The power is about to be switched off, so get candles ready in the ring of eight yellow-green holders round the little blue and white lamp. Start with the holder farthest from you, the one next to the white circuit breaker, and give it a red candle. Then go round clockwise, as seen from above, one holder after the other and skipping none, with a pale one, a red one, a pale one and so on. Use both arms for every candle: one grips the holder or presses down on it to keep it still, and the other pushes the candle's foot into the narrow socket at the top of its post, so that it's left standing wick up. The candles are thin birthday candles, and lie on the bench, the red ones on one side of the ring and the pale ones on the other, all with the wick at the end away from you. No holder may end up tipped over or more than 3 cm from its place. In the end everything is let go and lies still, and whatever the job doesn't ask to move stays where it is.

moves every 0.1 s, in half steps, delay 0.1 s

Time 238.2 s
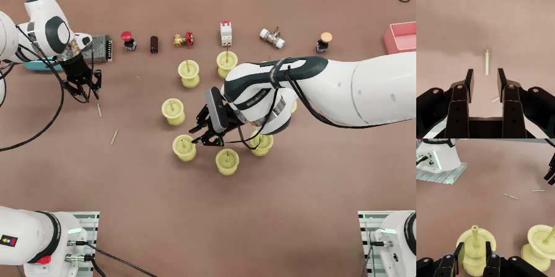C572 R484736330424562481476500597032e599614294 L393755373513590459595501532031e389613312

L500496496
R494504498 L502502492
R488510496 L502506488
R476526493 L506520480
R466538493 L509530478
R464544495 L508532482
R460548501 L506536488
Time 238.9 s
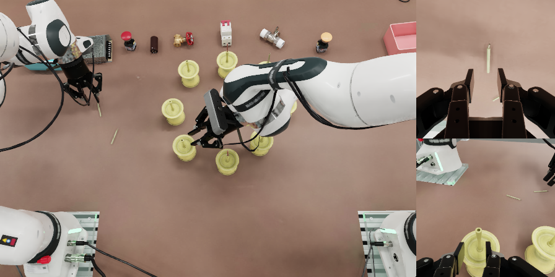C572 R483737328424561480476501597032e599614294 L394757370513590458595501531031e389613311

R456548505 L506536494
R456546507 L506536498
R458542507 L506534502
R460538507 L506534504
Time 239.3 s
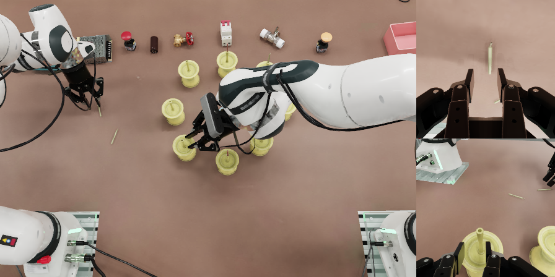C572 R480740326424561479476502597032e597617296 L394759367512590458595502531031e389613311

R462536507 L506536506
R466532507 L506534508
R472528507 L506530510
R476526507 L506528510
